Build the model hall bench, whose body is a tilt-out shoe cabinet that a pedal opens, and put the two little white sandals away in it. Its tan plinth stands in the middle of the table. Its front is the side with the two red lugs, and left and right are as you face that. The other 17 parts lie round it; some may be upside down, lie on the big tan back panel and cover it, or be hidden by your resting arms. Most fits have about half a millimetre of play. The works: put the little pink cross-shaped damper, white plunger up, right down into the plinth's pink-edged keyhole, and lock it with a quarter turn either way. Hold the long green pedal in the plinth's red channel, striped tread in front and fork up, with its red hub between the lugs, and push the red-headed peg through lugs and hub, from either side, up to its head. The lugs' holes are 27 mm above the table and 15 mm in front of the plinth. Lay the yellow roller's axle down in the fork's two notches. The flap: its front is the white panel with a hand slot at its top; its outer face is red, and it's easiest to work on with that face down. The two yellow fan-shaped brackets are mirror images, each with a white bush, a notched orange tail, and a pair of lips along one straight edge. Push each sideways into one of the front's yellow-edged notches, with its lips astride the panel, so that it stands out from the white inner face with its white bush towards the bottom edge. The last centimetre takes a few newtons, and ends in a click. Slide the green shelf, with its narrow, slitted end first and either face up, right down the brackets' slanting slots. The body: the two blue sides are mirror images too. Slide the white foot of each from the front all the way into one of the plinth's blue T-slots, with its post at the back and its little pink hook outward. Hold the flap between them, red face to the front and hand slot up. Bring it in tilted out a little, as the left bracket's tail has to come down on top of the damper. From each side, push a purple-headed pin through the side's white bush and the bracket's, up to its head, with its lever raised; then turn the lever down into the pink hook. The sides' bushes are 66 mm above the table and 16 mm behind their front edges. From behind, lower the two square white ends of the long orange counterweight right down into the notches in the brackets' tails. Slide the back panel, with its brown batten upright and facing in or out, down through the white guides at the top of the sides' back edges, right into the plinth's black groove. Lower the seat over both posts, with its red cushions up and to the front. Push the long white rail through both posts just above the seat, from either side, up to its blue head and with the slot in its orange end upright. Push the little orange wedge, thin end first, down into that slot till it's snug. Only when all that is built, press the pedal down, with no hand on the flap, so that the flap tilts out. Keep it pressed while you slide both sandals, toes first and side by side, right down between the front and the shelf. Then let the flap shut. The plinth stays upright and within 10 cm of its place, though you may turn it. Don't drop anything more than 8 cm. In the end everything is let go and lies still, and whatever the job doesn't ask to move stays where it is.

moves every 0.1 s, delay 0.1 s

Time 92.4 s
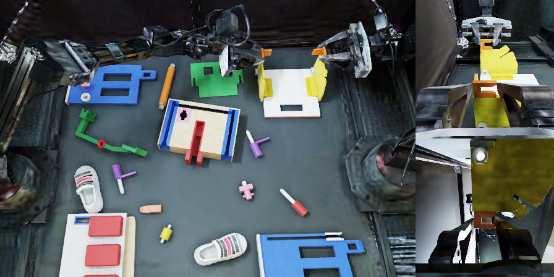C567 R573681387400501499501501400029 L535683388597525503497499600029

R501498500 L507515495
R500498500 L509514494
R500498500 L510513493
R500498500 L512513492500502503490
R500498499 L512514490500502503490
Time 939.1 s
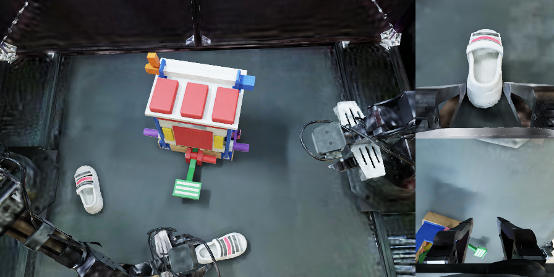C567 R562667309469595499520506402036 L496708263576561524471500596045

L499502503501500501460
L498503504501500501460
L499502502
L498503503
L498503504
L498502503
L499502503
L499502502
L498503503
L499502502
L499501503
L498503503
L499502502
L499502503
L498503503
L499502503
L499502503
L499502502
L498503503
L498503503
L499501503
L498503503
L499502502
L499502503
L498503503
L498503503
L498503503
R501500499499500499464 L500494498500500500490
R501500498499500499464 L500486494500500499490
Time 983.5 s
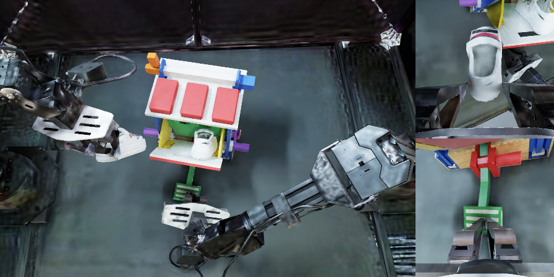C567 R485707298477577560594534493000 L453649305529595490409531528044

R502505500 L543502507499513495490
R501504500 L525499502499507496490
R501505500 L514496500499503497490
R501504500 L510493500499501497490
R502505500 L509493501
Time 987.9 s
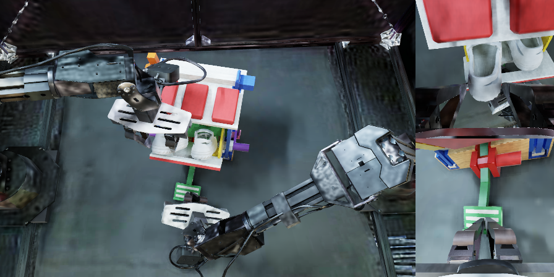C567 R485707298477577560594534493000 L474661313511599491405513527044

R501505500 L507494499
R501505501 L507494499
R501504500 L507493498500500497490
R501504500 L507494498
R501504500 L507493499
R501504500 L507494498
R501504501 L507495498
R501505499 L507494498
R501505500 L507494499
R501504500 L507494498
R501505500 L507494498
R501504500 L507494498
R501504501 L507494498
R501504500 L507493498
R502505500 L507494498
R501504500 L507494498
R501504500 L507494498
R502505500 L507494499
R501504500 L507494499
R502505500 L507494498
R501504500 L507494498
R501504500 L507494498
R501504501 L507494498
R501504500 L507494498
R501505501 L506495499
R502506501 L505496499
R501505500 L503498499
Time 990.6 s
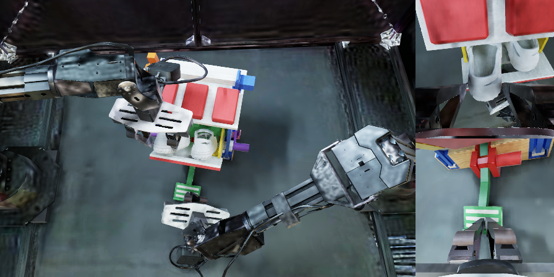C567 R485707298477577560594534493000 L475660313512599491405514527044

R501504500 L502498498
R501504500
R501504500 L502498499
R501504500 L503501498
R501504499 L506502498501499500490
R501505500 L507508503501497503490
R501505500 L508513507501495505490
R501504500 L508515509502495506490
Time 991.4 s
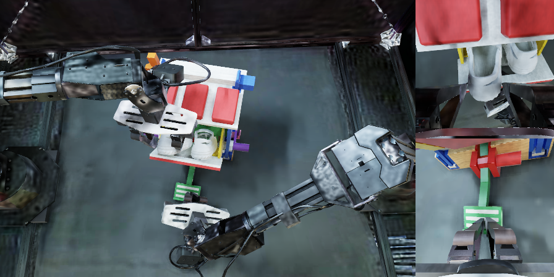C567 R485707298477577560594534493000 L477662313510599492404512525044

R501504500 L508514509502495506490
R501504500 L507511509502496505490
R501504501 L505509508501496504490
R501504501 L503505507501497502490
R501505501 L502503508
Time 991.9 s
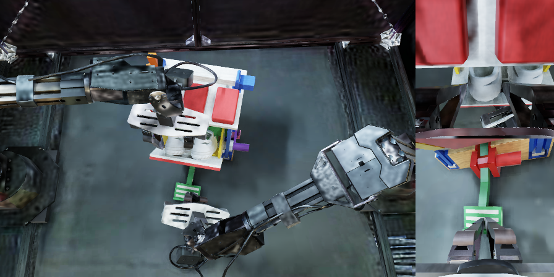C567 R485707298477577560594534493000 L480668315503600494402504519044

R501504500 L503503508
R501504500 L501504507
R501505501 L498505506500499501490
R500504500 L497504505
R501504500 L498502504
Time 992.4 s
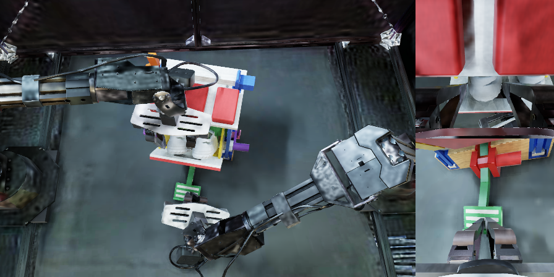C567 R485707298477577560594534493000 L481670316502600494402504518044

R502505500 L499500503
R501505500 L498500503
R501505501 L499499503
R501505500 L499498504
R501504501 L499498503
R502505500 L499499504
R501504500 L499498504
R501504500 L500498503
R501504500 L500498503
R501505501 L500499503
R501504500 L499499503
R501504500 L499499503
R501505500 L499499503
R502505500 L499499503
R501504501 L499499503
R501504501 L499499503
R501504500 L499499503
R501505500 L500499502
R501505500 L500499502
R501504500 L499499502
R501505501 L500499502
R501504500 L499500502
R501504500 L499499502
R501504500 L500499502
R501504501 L500500502
R501504500
R501504500 L500502502
R501505500 L500505505
R501504500 L500505504
R501505500 L502504504
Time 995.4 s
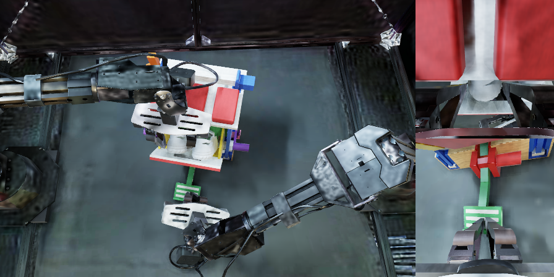C567 R485707298477577559594534493000 L481670317502600494402503518044

R501504500 L505503504501500500490
R501504499 L505502504
R501505500 L503502504
R501504500 L502503503
R501504500 L501503503
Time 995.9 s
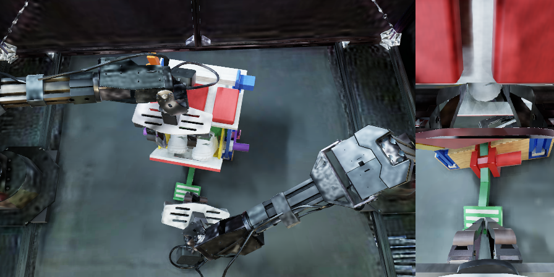C567 R485707298477577559594534493000 L481671317501600493402502518044

R501505501 L502503503
R501504500 L502502502
R501504500 L502502502
R501504501 L502503502
R502505500 L502502503
R502505500 L501502503
R501504500 L502503503
R501504500 L502503502
R501504500 L502503502
R501504500 L502502503
R502505500 L502502503
R501504501 L502503502
R501505500 L502502503
R501504500 L502502503
R501504500 L502502502
R501504500 L502502502
R501505500 L502502503
R501505500 L502502503
R501505501 L502503502
R501504500 L501503502
R502505500 L502502503
R501505500 L502502502
R501504501 L502502502
R502505500 L501503502
R501504501 L501502503501500500514
R500504500 L501502502501500500509
R501504500 L501502502501500500506
R502505500
R501504500 L500502499
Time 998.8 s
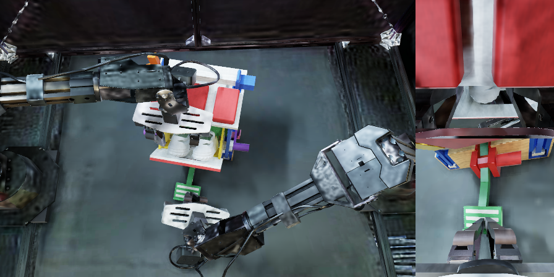C567 R485707298477577559594534493000 L481671318502600495402503518052

R501504500 L501502499
R501505501 L500502499
R501504500 L500502499
R500504500 L500503499
R501504500 L500502499
R502505500 L500503499
R502505500 L500502499
R501505501 L500502499
R501505500 L500502499
R501504501 L500502499
R501504500 L500502499
R501504500 L500502499
R501504500 L500498497
R501504500 L501494495500500499500
R501505500 L500489491
R501504500 L498483487501501499500
R501504500 L495473482
R501504500 L492466476500502498500
R502505500 L482465473500503497500
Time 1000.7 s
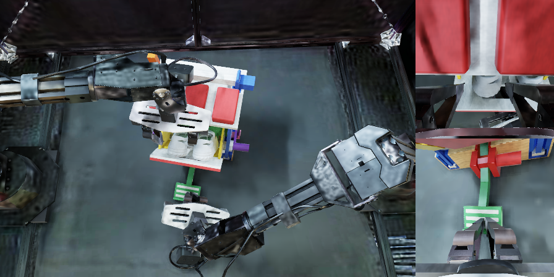C567 R485707298477577559594534493000 L480666317501600496401502517052

R501504500 L472468473500505496500
R501504501 L460479476501506495500
R501504500 L452490480501506495500
R501504500 L446503485501506496500
R501505500 L444511488501506496500
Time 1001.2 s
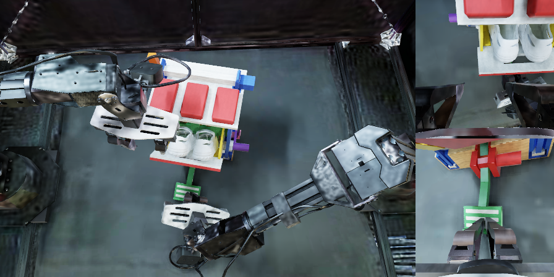C567 R485707298477577559594534493000 L466656310509600498403509521052

R501505500 L441518490501506496500
R501504500 L442521491501506495500
R501505501 L443524493501506494500
R501504501 L444526494502506493500
R501504501 L450526494502506493500
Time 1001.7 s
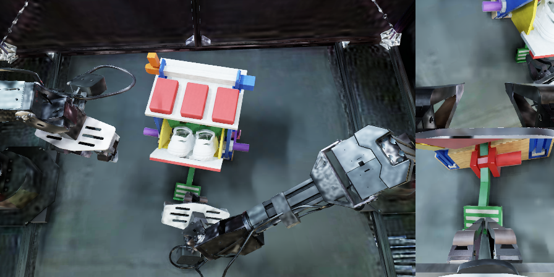C567 R485707298477577559594534493000 L444660308518598500405518526052

R501505500 L457525494501506493500
R502505500 L469522495500505495500
R501505500 L479518495500503497500
R501504500 L490513495
R501504500 L496508496
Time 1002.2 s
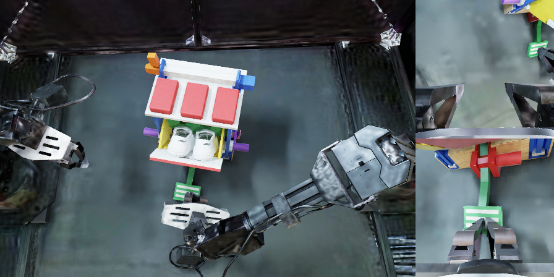C567 R485707298477577559594534493000 L427667307533594503410530531052

R502505500 L498508495499502504500
R501505500 L498507495499502504500
R501504500 L498507495499502504500
R501505501 L498507495499502503500
R501504501 L499507495499502503500
R501505501 L499507495499502504500
R502505500 L498507495499502504500
R501505500 L498507495499502503500
R502505500 L499507495499502503500
R501505501 L498507495499502504500
R501504500 L498507495499502504500
R501504500 L498507495499502504500
R501504500 L498507495499502504500
R502505500 L499507495499502503500
R501504500 L499507495499502503500
R501504500 L498507495499502504500
R502505500 L498507495499502503500
R501505501 L499507495499502503500
R501505501 L499507495499502503500
R501504500 L498507495499502504500
R501504500 L498507495499502504500
R501504500 L498507495499502504500
R502505500 L498507495499502503500
R501504500 L498508495499502504500
R501505501 L499507495499502503500
R502502500 L498507495499502503500
R502501501 L498507495499502504500
R502495500 L498507495499501504500
R501489500500500500500 L498507495499502504500
R500484499 L499507495499502503500
R497479499 L498507495499502503500
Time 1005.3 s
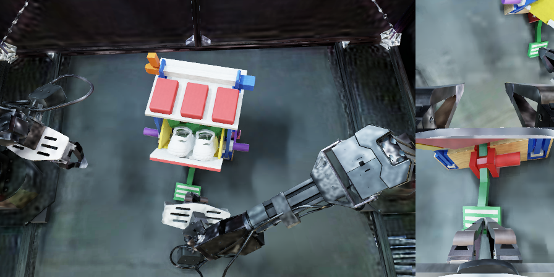C567 R486707298478577560594533493000 L427667307533594503410531531052

R496477499 L498507495499502503500
R496476499499500503500 L498507495499502504500
R497478500499500503500 L498507494499502504500
R497479501 L498507495499502504500
R497480500 L499507495499502503500
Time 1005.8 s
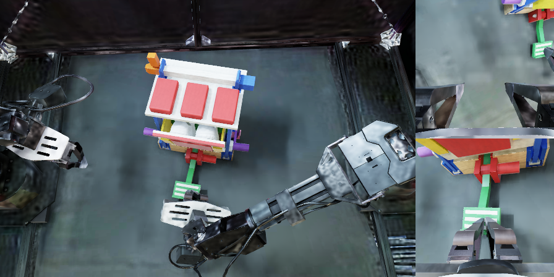C567 R486701298478577560594533492000 L427667307533594503410531531052

R498481499 L499507495499502503500
R497479498 L498507495499502504500
R497478496 L498507495499502504500
R497474493499499503500 L498508495499502504500
R498471492500499503500 L498508495499502504500
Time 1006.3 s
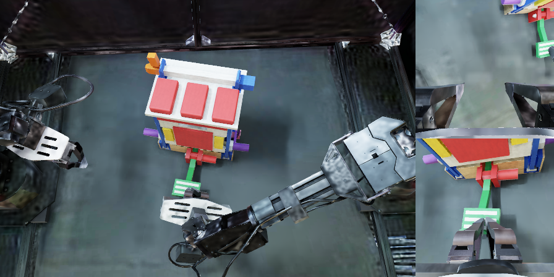C567 R487697298480578560594532491000 L427667307533594503410531531052

R498469490500499503500 L498507494499502504500
R498473490499499503500 L498507495499502504500
R498480494499499503500 L498507495499502504500
R497485498500499503500 L499507495499502503500
R496487499500499503500 L499507495499502503500
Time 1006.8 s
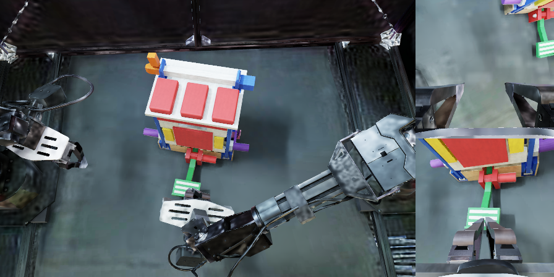C567 R487691296480578559595532491000 L427667307533594503410531531052

R497488499500499503500 L499507495499502503500
R497488498500499503500 L498507495499502503500
R497488499500499503500 L498507495499502504500
R497488499500499503500 L498507495499502504500
R497488499500499503500 L498507495499502504500
R497488499500499503500 L498508495499502504500
R497489499 L498507495499502504500
R497489498 L498507495499502504500
R497489499 L498507495499502503500
R497488499 L499507495499502503500
R498491499 L499507494499502503500
R498494498 L498507495499502504500
R500497498 L498507495499502504500
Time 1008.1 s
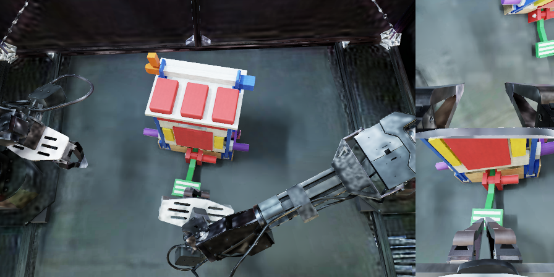C567 R487689296477577559594534492000 L427667307533594503410531531052

L498508495499502504500
L498507495499502503500
L499507495499502503500
L499507495499502503500
L498508495499502504500
L498507495499502504500
L498507495499502504500
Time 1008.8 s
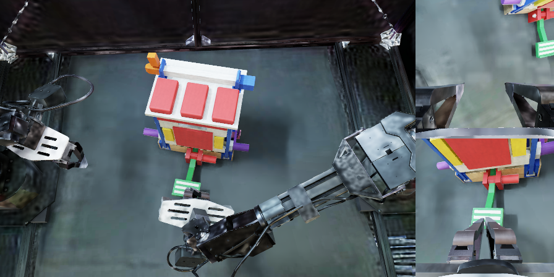C567 R487688296477577559594534492000 L427667307533594503410531531052

L498507495499502503500
L499506495499502503500
L499506495499502503500
L499507495499502503500
R508504503498502498540 L498507495499502504500
R516507506497503496540 L498507495499502504500
R536499510492506495540 L498507495499502504500
R551492512488508494524 L499507495499502503500
R564484515484511495511 L499507495499502503500
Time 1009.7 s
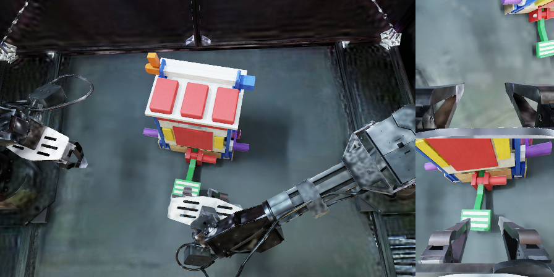C567 R492689296481580557595530489043 L427667307533594503410530531052

R571483515481513496500 L499507495499502503500
R574484514480514498500 L499507495499502503500
R573485513480515499500 L498507494499502504500
R570488512481515500500 L498507495499502504500
R566489512481516502500 L498507495499502504500
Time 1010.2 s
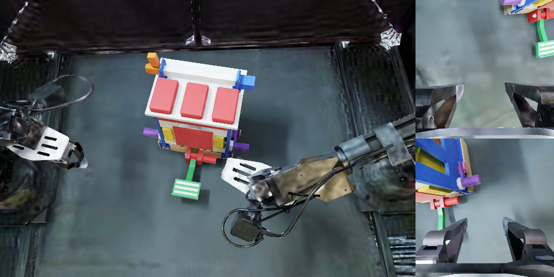C567 R522678302491593535591522466054 L427667307533594503410531531052

R561491510482516504500 L498507495499502504500
R557493508482516506500 L498507495499502504500
R551495506484515508500 L499507495499502503500
R547496506485515509500 L498507495499502504500
R539498505487514510500 L499507495499502503500
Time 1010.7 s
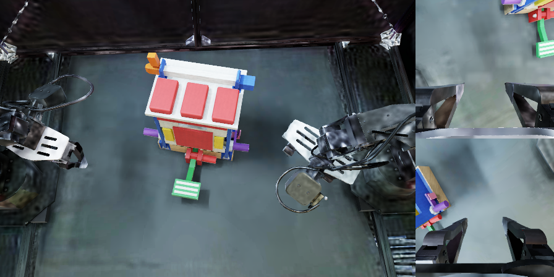C567 R550669307483598509577519440054 L427667307533594503410531531052

R533500504488514510500 L498507495499502504500
R523503502491510506500 L499507494499502503500
R515506501494507503500 L499507494499502503500
R505507499497503500500 L499507495499502503500
R500508498498501498500 L498507495499502504500
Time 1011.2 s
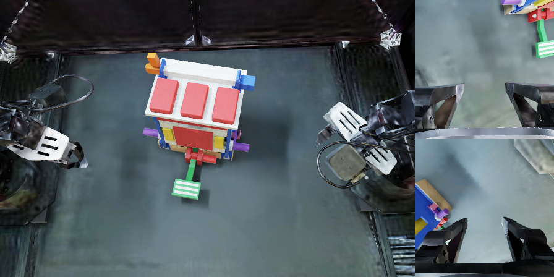C567 R562665309468595500565522427054 L427667307533594503410531531052

R498509498498501496500 L498507495499502503500
R498509499498501495500 L498507495499502504500
R499509499499501495500 L498507495499502504500
R499509499499501496500 L499507495499502503500
R498508499499501496500 L498507495499502504500
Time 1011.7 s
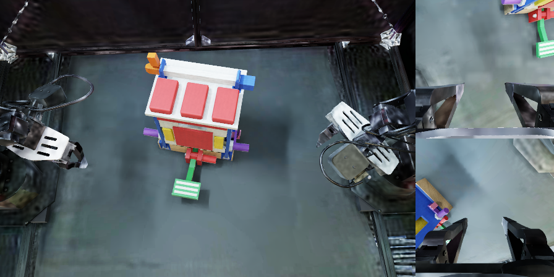C567 R562665309467594500564523427054 L427667307533594503410531531052

R498509499499501495500 L499507495499502503500
R498509499499501495500 L499507495499502503500
R498509499499501496500 L498507495499502504500
R498509499499501496500 L498507495499502504500
R499509499499501496500 L499507495499502503500
R498509499499501496500 L498507495499502503500
R499509499499501495500 L499507494499502503500
R498509499498501495500 L498507495499502504500
R498510499498501495500 L498507495499502504500
R498509499498501496500 L498507495499502504500
R498509499499501496500 L498507495499502504500
R498509499499501495500 L498507495499502504500
R499509499499501495500 L499506495499502503500
R499509499499501495500 L499506494499502503500
R498509499499501496500 L499506495499502503500
R498509499499501496500 L499507495499502503500
R498509499499501496500 L499507495499502503500
R498510499499501495500 L499507495499502503500
R498509499499501496500 L498507495499502504500
R498509499499501496500 L498507494499502504500
R498510499499501495500 L498507495499502503500
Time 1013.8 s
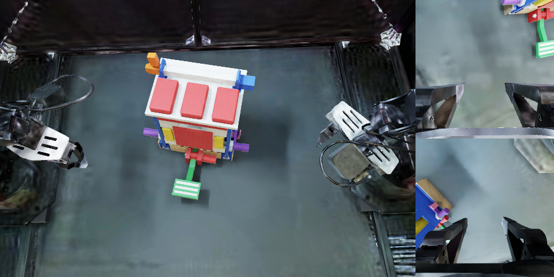C567 R562665309467594500564523427054 L427667307533594503410531531052

R499510499499501495500 L499507495499502503500
R498509499499501496500 L499507495499502503500
R498509498498501496500 L498507494499502504500
R499509498498501495500 L498507495499502504500
R499509499499501495500 L498507495499502504500
R499510499499501495500 L499507495499502503500
R498509499499501496500 L498507495499502503500
R498509499499501496500 L499507494499502503500
R498509499498501496500 L498507495499502504500
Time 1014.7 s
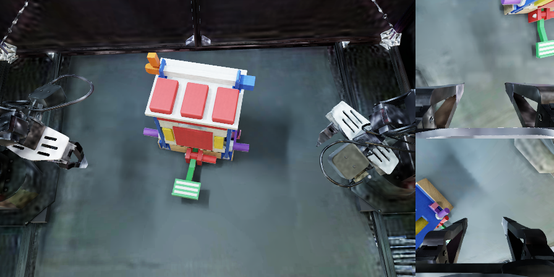C567 R562665309466594500564523427054 L427667307533594503410531531052

done
